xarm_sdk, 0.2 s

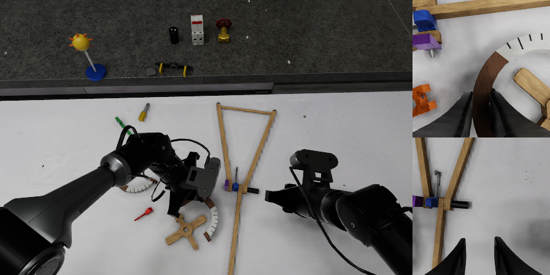R 260 -208 124, 40 14 -91, -11 -97 -19, 21. L 295 -14 45, -13 -41 -90, -94 33 -1, 15. Camera 91 -23 710, 48 -2 -88, -5 -100 0
right.set_servo_cartesian([260.1, -207.9, 124.3, -167.9, -21.8, -10.9])
right.set_gripper_position(181)
left.set_servo_cartesian([294.5, -13.9, 45.2, -179.1, -25.5, -109.9])
left.set_gripper_position(126)

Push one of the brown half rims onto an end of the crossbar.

right.set_servo_cartesian([259.9, -208.0, 124.2, -168.0, -21.8, -10.8])
right.set_gripper_position(182)
left.set_servo_cartesian([284.6, -23.0, 40.6, -181.8, -27.9, -110.2])
left.set_gripper_position(0)
